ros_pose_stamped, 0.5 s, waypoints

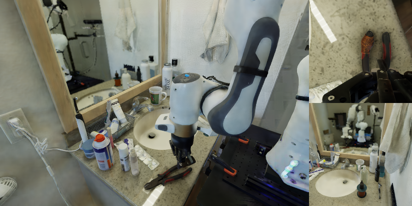R 304 249 44, -1 0 -100, -92 38 1, 0. Camera 115 596 524, 59 -65 -48, -75 -66 -2
pose: {position: {x: 0.3040, y: 0.2488, z: 0.0437}, orientation: {x: 0.556, y: -0.831, z: -0.003, w: 0.006}}
gripper: {position: 0.0000}

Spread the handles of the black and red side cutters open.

pose: {position: {x: 0.3058, y: 0.2498, z: 0.0442}, orientation: {x: 0.555, y: -0.832, z: 0.000, w: 0.002}}
gripper: {position: 0.0001}
